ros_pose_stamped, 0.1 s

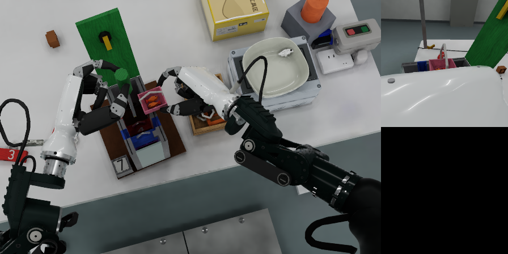R 503 -42 193, 8 97 -24, 100 -7 4, 42, tips -27 118 161, -31 181 177, -33 125 126, -53 131 115, -72 137 105. L 471 16 402, 20 -97 12, 98 21 6, 20, tips 29 121 194, 31 178 204, 39 130 153, 60 135 147, 81 139 140. Camera 155 -14 1118, 28 -7 -96, -25 -97 0
right_pose: {position: {x: 0.5034, y: -0.0417, z: 0.1933}, orientation: {x: -0.568, y: -0.544, z: -0.462, w: 0.409}}
right_gripper: {position: 0.0422}
right_thumb: {thumb_x: -0.0272, thumb_y: 0.1181, thumb_z: 0.1611}
right_index: {index_x: -0.0312, index_y: 0.1810, index_z: 0.1774}
right_middle: {middle_x: -0.0335, middle_y: 0.1254, middle_z: 0.1258}
right_ring: {ring_x: -0.0528, ring_y: 0.1308, ring_z: 0.1149}
right_little: {little_x: -0.0725, little_y: 0.1369, little_z: 0.1053}
left_pose: {position: {x: 0.4714, y: 0.0161, z: 0.4015}, orientation: {x: 0.434, y: 0.501, z: -0.457, w: 0.593}}
left_gripper: {position: 0.0202}
left_thumb: {thumb_x: 0.0291, thumb_y: 0.1209, thumb_z: 0.1936}
left_index: {index_x: 0.0312, index_y: 0.1785, index_z: 0.2041}
left_middle: {middle_x: 0.0385, middle_y: 0.1301, middle_z: 0.1528}
left_ring: {ring_x: 0.0602, ring_y: 0.1353, ring_z: 0.1468}
left_little: {little_x: 0.0814, little_y: 0.1393, little_z: 0.1403}

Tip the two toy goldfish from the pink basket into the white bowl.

right_pose: {position: {x: 0.5095, y: -0.0813, z: 0.1985}, orientation: {x: -0.582, y: -0.552, z: -0.457, w: 0.384}}
right_gripper: {position: 0.0222}
left_pose: {position: {x: 0.4714, y: 0.0160, z: 0.4016}, orientation: {x: 0.435, y: 0.500, z: -0.456, w: 0.594}}
left_gripper: {position: 0.0000}
left_thumb: {thumb_x: 0.0290, thumb_y: 0.1206, thumb_z: 0.1937}
left_index: {index_x: 0.0312, index_y: 0.1783, index_z: 0.2040}
